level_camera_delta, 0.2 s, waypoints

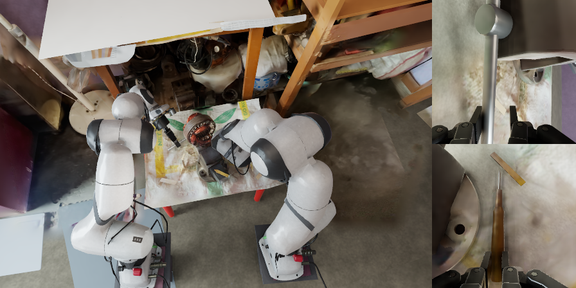R 84 1188 606, -20 96 18, 67 0 74, 15. L -211 1169 673, 57 56 -60, 22 -81 -54, 32. Camera 1212, -1 87 50, 100 1 0

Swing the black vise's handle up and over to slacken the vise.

R515490506499505500485 L501448496477470506501
